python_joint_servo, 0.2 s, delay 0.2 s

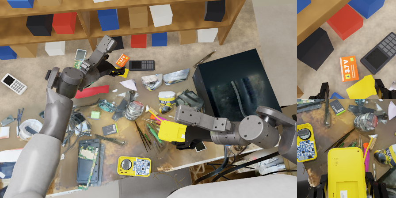R joints 13 51 -48 -131 30 55 17, 271 -21 159, 22 60 -76, 94 -35 0, 60. L joints -29 31 35 -70 -19 31 -29, 571 161 56, 55 -47 -69, -68 -74 -4, 72. Camera 132 83 931, 31 -3 -95, -11 -99 0
right.servo_j([0.233, 0.895, -0.836, -2.288, 0.528, 0.952, 0.291])
right.gripper.move(0.060)
left.servo_j([-0.499, 0.534, 0.618, -1.219, -0.338, 0.545, -0.504])
left.gripper.move(0.072)

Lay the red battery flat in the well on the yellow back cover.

right.gripper.move(0.049)
left.servo_j([-0.528, 0.462, 0.598, -1.143, -0.327, 0.590, -0.478])
